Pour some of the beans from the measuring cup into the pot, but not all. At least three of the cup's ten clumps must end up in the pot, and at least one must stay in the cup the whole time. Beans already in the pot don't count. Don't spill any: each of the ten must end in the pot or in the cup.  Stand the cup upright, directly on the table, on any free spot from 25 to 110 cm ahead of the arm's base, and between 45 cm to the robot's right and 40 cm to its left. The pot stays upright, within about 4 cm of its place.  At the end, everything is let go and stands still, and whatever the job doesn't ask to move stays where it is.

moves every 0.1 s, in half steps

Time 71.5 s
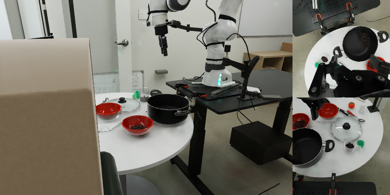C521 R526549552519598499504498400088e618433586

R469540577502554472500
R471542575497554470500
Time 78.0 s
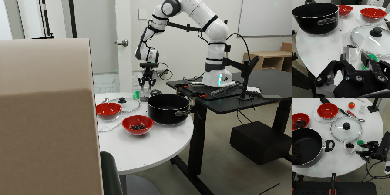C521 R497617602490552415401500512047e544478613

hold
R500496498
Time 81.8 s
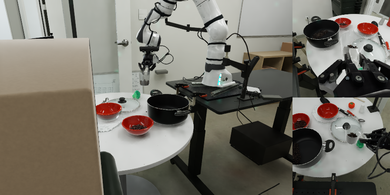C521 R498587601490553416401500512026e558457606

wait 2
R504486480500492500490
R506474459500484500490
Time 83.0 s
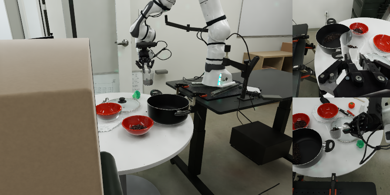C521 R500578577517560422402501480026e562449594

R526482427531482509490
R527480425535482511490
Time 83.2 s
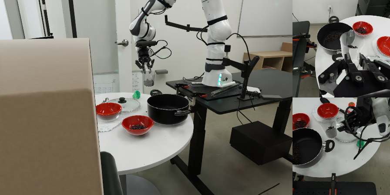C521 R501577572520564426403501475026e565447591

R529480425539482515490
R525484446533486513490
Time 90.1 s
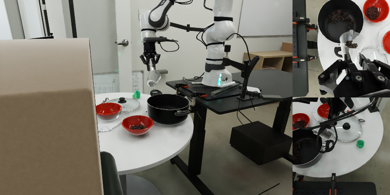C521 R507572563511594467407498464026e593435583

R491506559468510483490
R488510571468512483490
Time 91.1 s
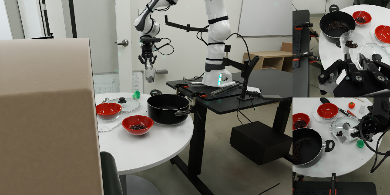C521 R503575591512571431402497481026e570444594

R488544569467510487490
R490558563469510489490
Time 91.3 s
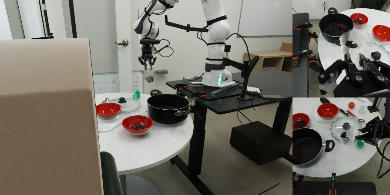C521 R503577596510567426401497484026e566447597

R491566557469508489490
R494578547475506488490
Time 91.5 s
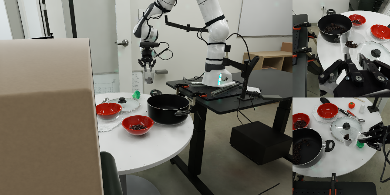C521 R502583601508560421401497487026e559454602

R495588537479504490490
R494590525483502491490
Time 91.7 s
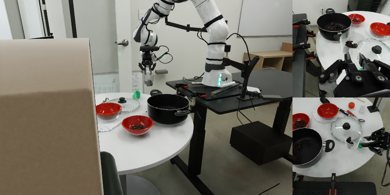C521 R502590605507557418401497489026e554460606

R495592510487500491490
R496590502489498491490
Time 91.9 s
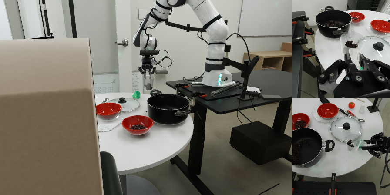C521 R502597606507555417401497490026e550466608

R498584500491498493490
R498574500493498493490
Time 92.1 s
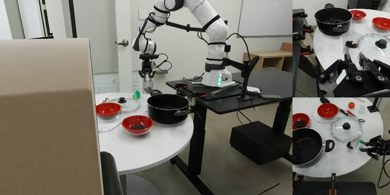C521 R502603605508554416401498489026e547471610

R500564502495500494490
R500552502497500494490
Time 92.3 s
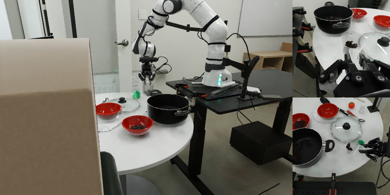C521 R502608605508553416401498489026e545475611

R500538504
R498532504
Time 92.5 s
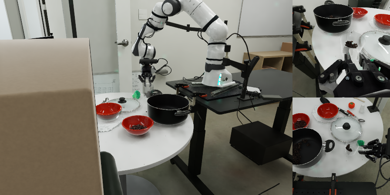C521 R502611605508553415401498489026e544477612

R498528504
R500526504
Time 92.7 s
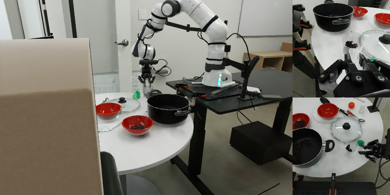C521 R501612605508552415401498489026e543479612

R502526504
R502526504
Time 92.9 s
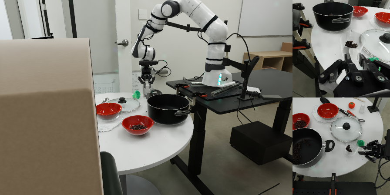C521 R501613605508552415401498489026e543480612

R502528504
R502524504
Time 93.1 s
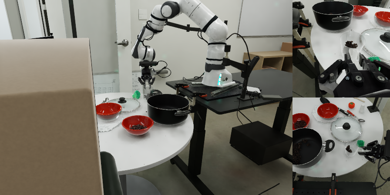C521 R501615605508552415401498489026e542481612

R502518502
R502514502
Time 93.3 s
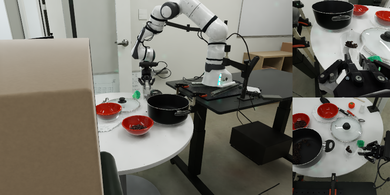C521 R501616605508552415401498489026e542482613

R502508502
R502506504
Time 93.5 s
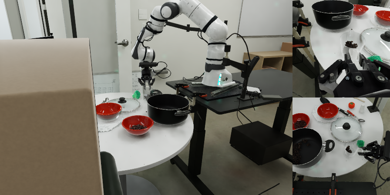C521 R501616605508552415401498489026e542482613

R504506504
R504506504
R504506502
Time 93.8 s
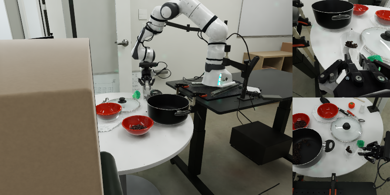C521 R501616605508552415401498489026e542482613

R502504502
hold
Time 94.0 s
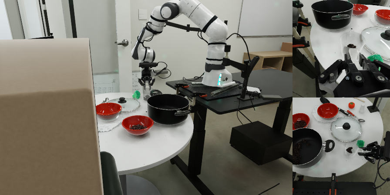C521 R501617605508552415401499490026e542482613

hold
R502500500500498498533
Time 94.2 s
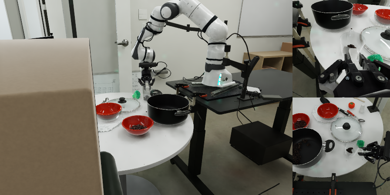C521 R501617605508552415400500490026e542482613

R504500500500498500533
R504500500500498500533
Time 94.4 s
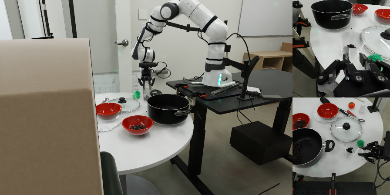C521 R501617605508552415401500490039e542482613

R504500500500498500523
R504500502500498500514
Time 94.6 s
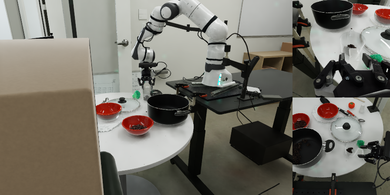C521 R501617605509552415401500490056e542483613

R504498502
hold
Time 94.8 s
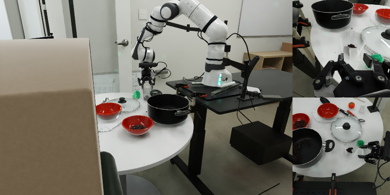C521 R501617605509552415401500490058e541483613

hold
hold
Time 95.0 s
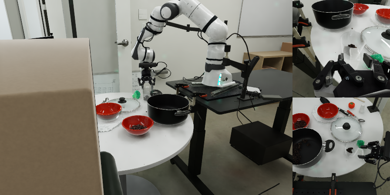C521 R501617606509553415401500489058e542483613

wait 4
R499488514
R496480526
R496456543
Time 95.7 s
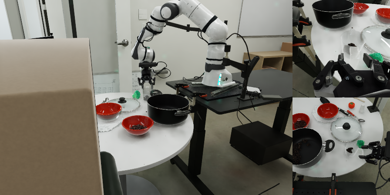C521 R501617608509553416401500489058e542482614

R495434553
R496404547
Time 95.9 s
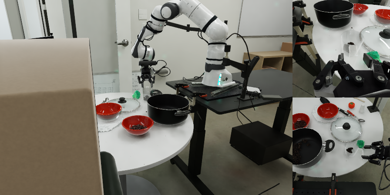C521 R501615610509553416401499488058e543482615

R497382538
R498376520
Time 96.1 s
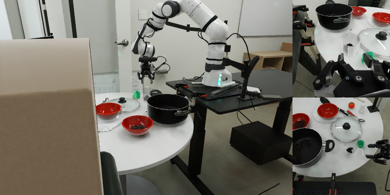C521 R500606615509553416401499489058e545478616

R501376508
R506410495
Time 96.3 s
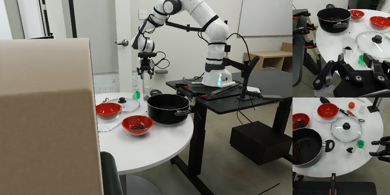C521 R499598617509553416401498488058e547474615

R511444487
R515472485
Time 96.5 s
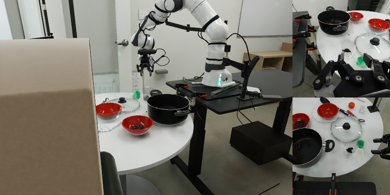C521 R498595618509554416401498489058e549471615

R517488484
R513492487
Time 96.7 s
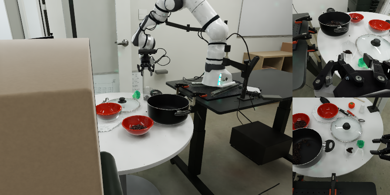C521 R500594617509553415401499489058e549470614

R505492491
R498492496
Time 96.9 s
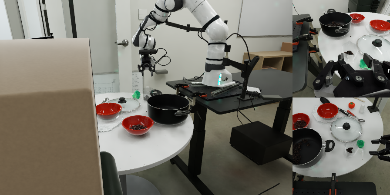C521 R501594616510552415401500489058e549470614

R494492501
R494494501
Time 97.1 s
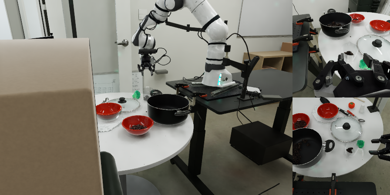C521 R501593615510552415401500488058e549469613

R496498502
hold
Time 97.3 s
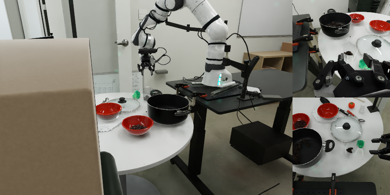C521 R501593616510553416401500489058e549469613

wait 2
R496502500
R496502500
R496502500
R496502500
R496502500
R496502500
R496502500
R496502500
hold
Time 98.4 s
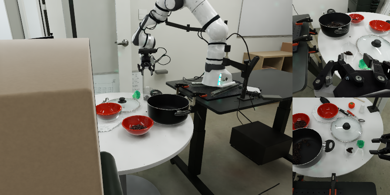C521 R501593616509553415401500489058e550469613

hold
hold
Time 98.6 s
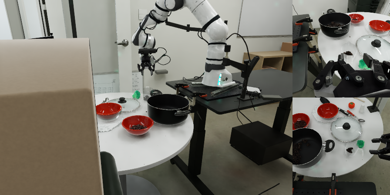C521 R500593616509553415401500489058e550469613

hold
hold
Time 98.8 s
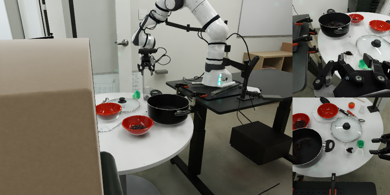C521 R500593616509552415401500489058e549469613

hold
hold
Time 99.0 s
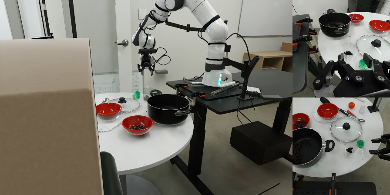C521 R501593615509552415401500489058e549469613

hold
hold
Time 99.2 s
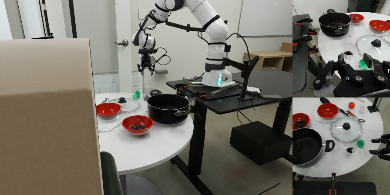C521 R501593615509552415401500489058e549469613

done
